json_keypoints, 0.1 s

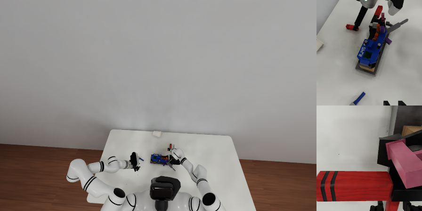R 491 -90 32, 50 6 -86, 0 100 7, 39. L 273 204 184, 27 -29 -92, -94 -28 -19, 20. Camera -51 22 1338, 66 3 -75, 4 -100 0
{"right": {"points": [431.1, -96.4, 136.0, 491.1, -118.8, 30.4, 491.2, -60.2, 34.3]}, "left": {"points": [240.1, 238.5, 293.7, 253.7, 198.1, 179.7, 291.7, 209.5, 187.3]}}

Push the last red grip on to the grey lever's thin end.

{"right": {"points": [434.6, -93.9, 132.1, 494.9, -116.1, 26.5, 494.6, -56.5, 30.7]}, "left": {"points": [240.2, 238.3, 293.7, 253.9, 198.1, 179.7, 291.4, 209.4, 187.2]}}
